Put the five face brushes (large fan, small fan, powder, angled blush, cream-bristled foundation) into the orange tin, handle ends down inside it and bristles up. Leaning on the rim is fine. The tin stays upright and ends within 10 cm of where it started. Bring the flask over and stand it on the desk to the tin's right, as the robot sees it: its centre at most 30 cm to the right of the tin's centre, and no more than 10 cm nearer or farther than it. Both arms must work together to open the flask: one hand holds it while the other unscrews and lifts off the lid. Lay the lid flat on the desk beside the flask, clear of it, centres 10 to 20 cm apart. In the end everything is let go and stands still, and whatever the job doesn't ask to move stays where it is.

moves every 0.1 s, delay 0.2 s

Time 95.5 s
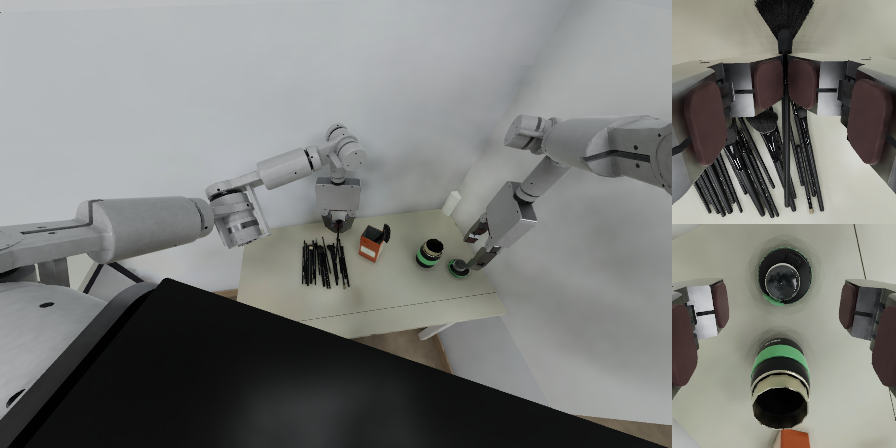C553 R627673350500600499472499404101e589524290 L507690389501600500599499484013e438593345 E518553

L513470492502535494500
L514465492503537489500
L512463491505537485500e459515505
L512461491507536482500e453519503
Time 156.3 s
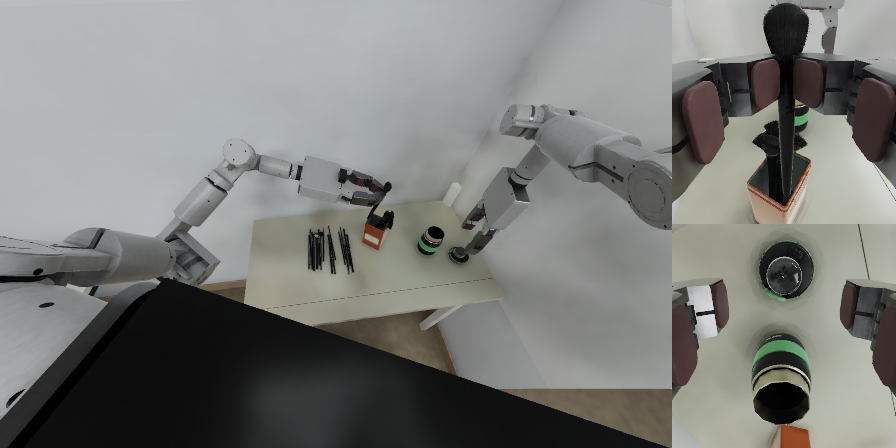C553 R625676364499600499472499404101e596542293 L540634381596527495495500400016e388627324 E518553

L509500499500505496500
L504499500
L502499501
hold
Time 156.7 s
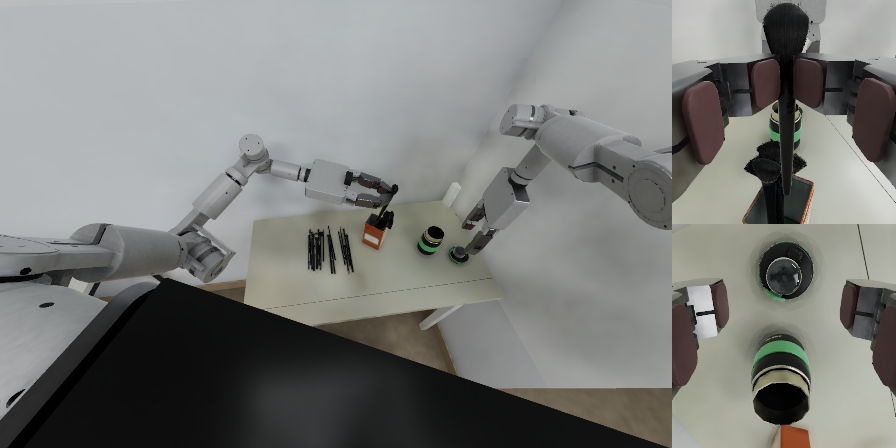C553 R625676364499600499471499404101e596542293 L545635380597519486485502401016e396625327 E518553

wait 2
L499504500
L498509501
L496520501
L494529501499499501500
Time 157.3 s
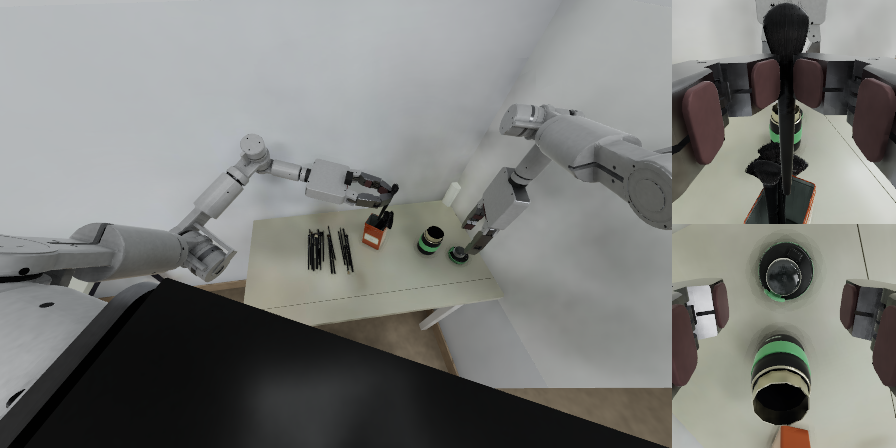C553 R625676364499600499471499404101e596542293 L545636380597519486485502401016e397625327 E518553

L493539501
L492544501
L492542501
L493537501
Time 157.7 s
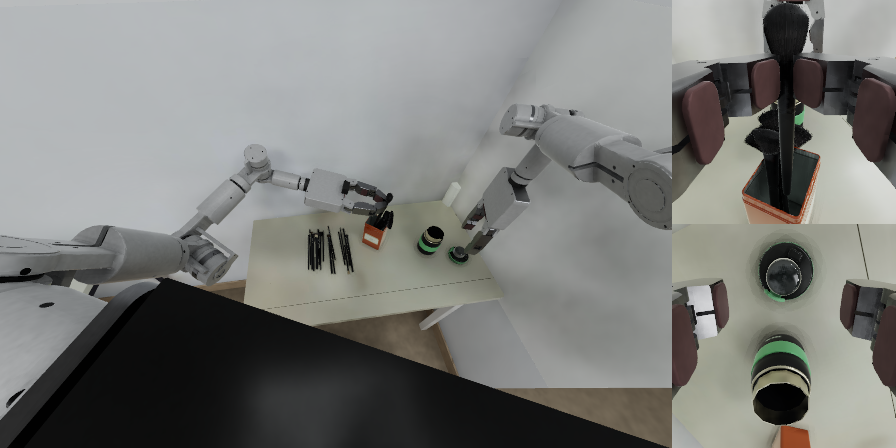C553 R625676364499600499471499404101e596542293 L543649381597519486486502401016e398627325 E518553

L495529501
L496522500
L497516500
L498512500
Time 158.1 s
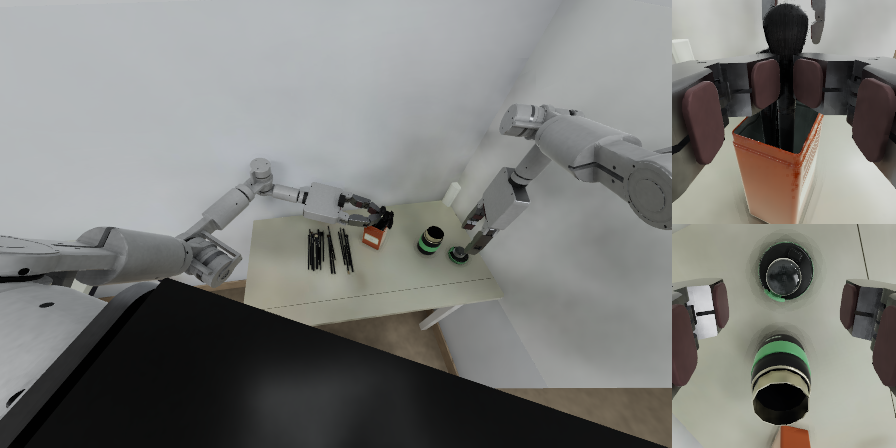C553 R625676364499600499471499404101e596542293 L540665381597520486486502401016e400628324 E518553

L499505501500500500519
L499500501500500500519
L498499500500500500517
L498499500500500500510
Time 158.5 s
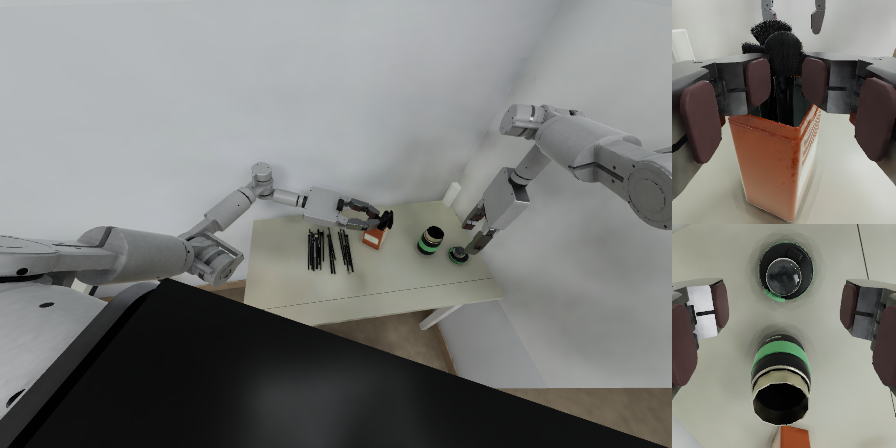C553 R625676364499600499471499404101e596542293 L539669381597520486486501401032e401628324 E518553

hold
hold
hold
hold
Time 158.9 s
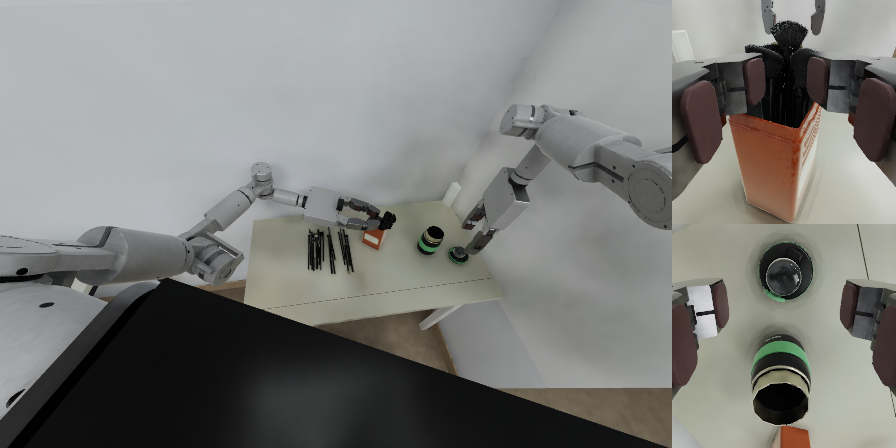C553 R625676364499600499471499404101e596542293 L539669381597520486486501401044e401628324 E518553

hold
hold
hold
hold
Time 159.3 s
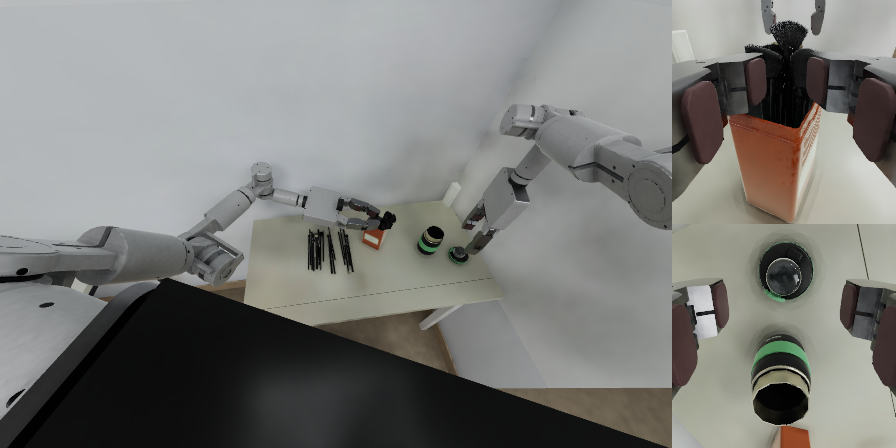C553 R625676364499600499471499404101e596542293 L539669381597520486486501401045e401628324 E518553

hold
hold
hold
L496498501
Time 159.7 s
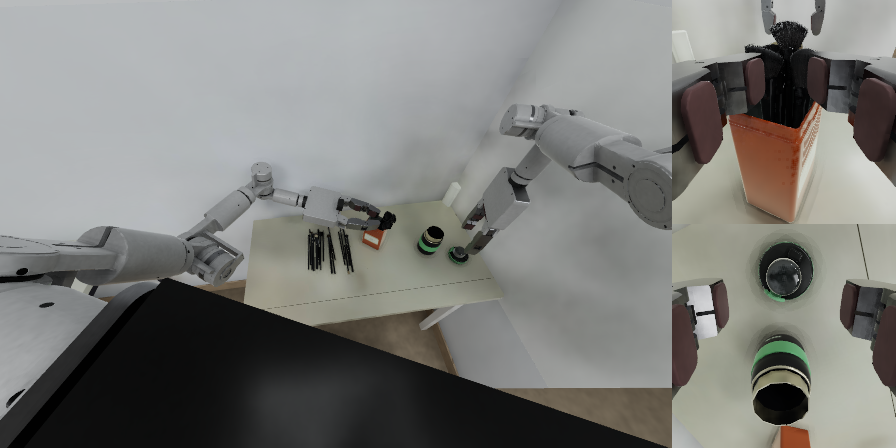C553 R625676364499600499471499404101e596542293 L539669381597520486486501401046e401628324 E518553

L492496501
L483491503
L475488504500499500500
L466487504498497502500
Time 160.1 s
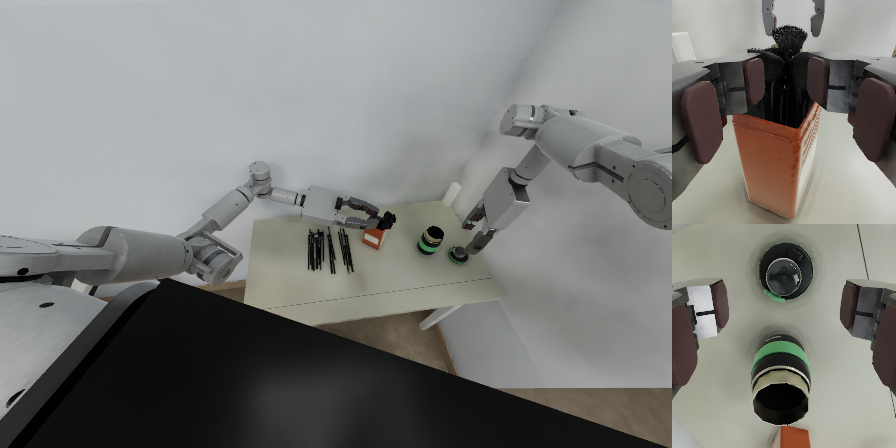C553 R625676364499600499471499404101e596542293 L536667382597519486486501401045e399628324 E518553

L460488501496497504500
L461498492489496513506
L464507484482494521507
L466513477481493525508
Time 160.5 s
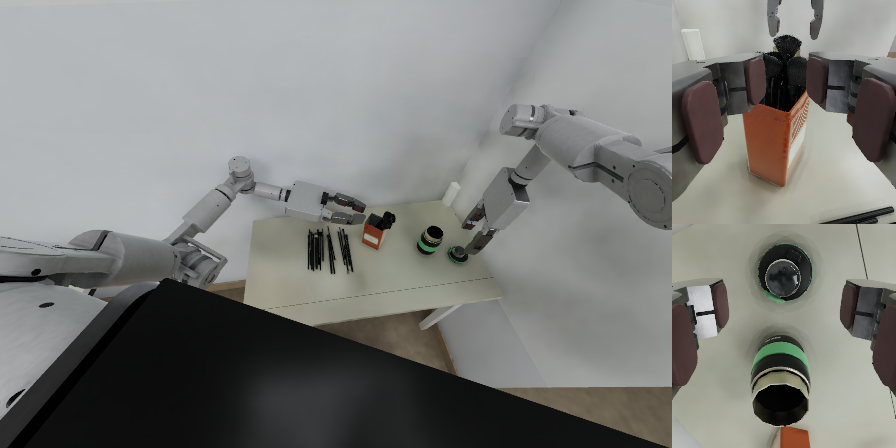C553 R625676364499600499472499404101e596542293 L522661382596524489490493401048e387629320 E518553

L467516476479491527508
L469515475480489528508
L469515476481488528507
L470513477482486528509
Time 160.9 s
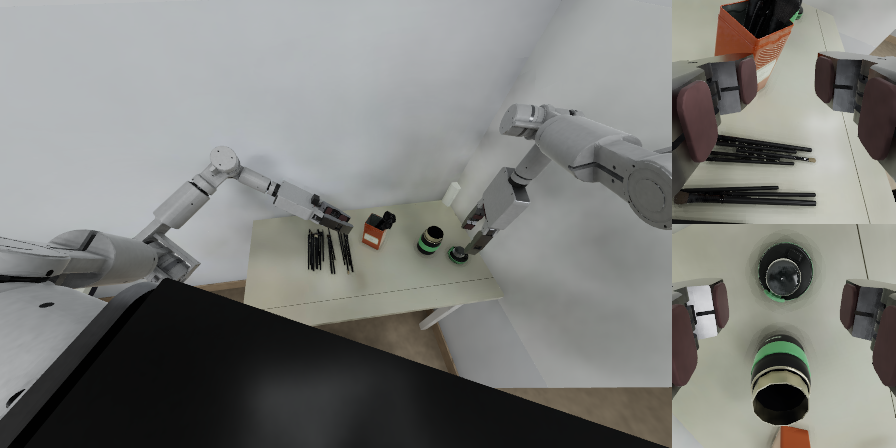C553 R625676364499600499472499404101e596542293 L508667372583554487512460409060e373624321 E518553

L470513478483484528507
L471512478486483528508
L472513478488482529506
L473513477490480529509
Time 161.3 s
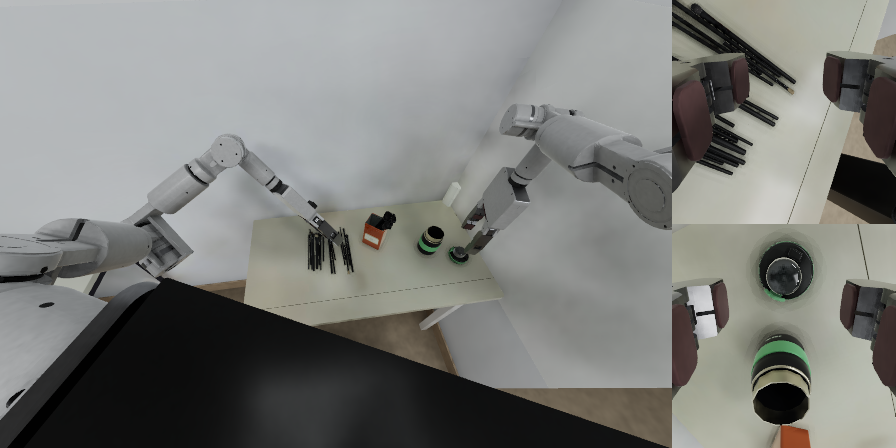C553 R625676364499600499472499404101e596542293 L494674362557580484552449431073e373614331 E518553

L474512477493479529506
L473513476497478528508
L474513477500477527506
L474514476503477525508
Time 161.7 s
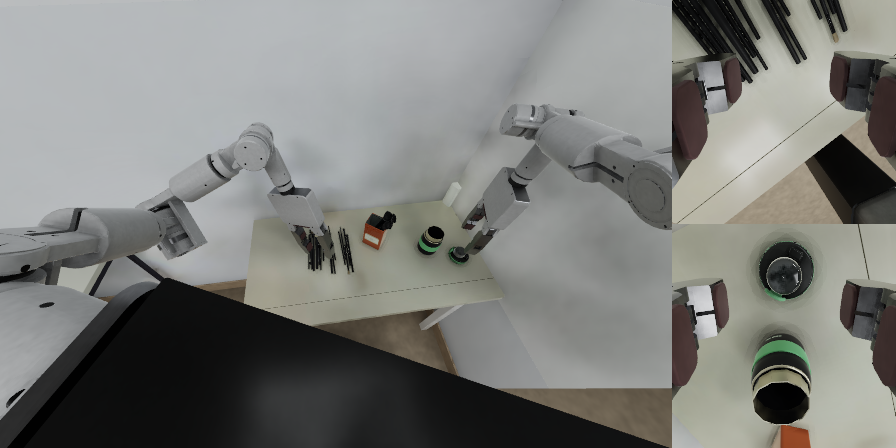C553 R625676364499600499471499404101e596542293 L481680351523596484588473462086e388608341 E518553

L475513477506477524506
L478516479507480519506e543524481
L483517483508484514500e536533473
L491522485506490507500
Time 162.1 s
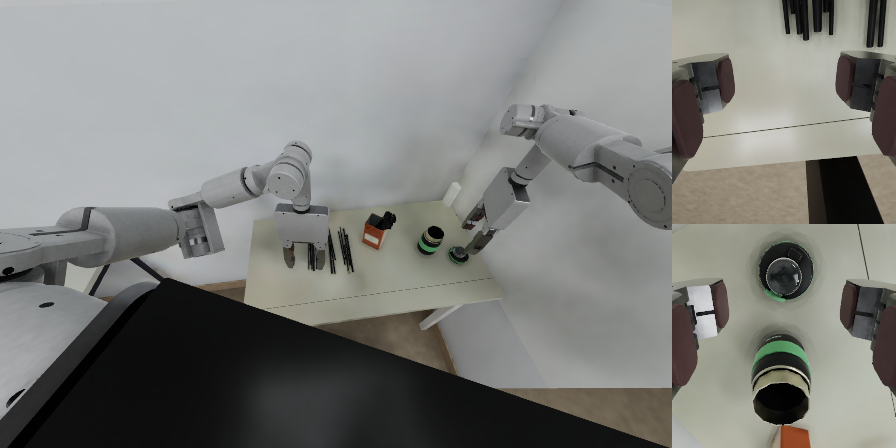C553 R625676364499600499471499404101e596542293 L470687342490599491599509496097e405610341 E518553

L497524492505496502500
L497519496e502523478
L498512498e506523477
L502507496
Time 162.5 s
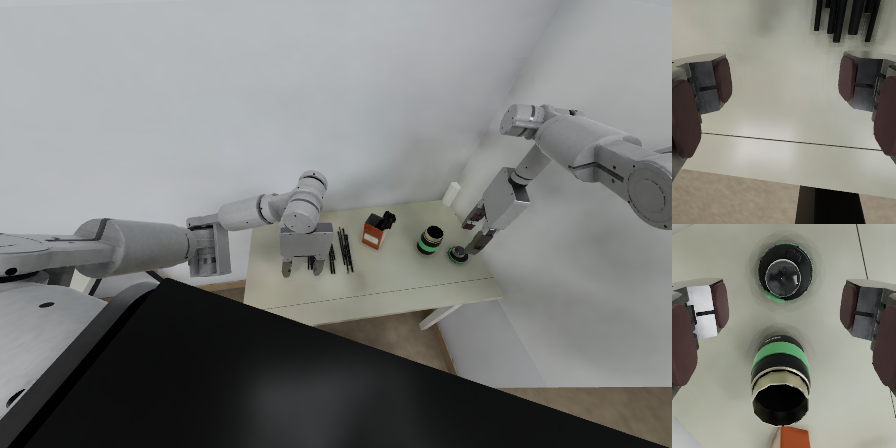C553 R625676364499600499471499404101e596542293 L465695339481598498597519511100e412619333 E518553

L501502498
hold
hold
L500503501
